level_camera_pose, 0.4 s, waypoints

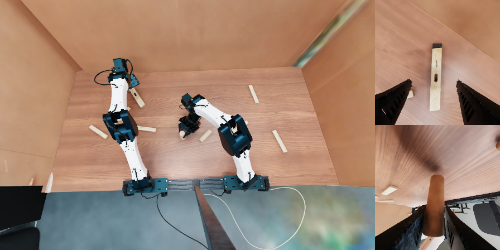R -45 828 234, -44 77 -47, 73 0 -68, 29. L -376 797 536, -29 87 41, 82 1 57, 76. Camera 917, -2 94 33, 100 2 0
R489707309456577453573500432029 L406699384471587541582501557076

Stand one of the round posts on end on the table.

R489711309457577454573500432000 L406699384472587541583501556076
